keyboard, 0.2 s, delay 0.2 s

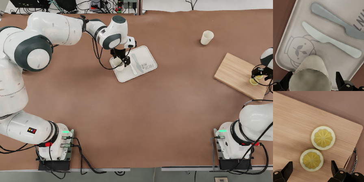R 798 979 474, 1 100 0, 98 -1 -22, 80. L -120 973 592, -6 99 -12, 79 -2 -61, 89. Camera 1040, -1 93 37, 100 1 0

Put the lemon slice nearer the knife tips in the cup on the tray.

R> f4 w1 x1
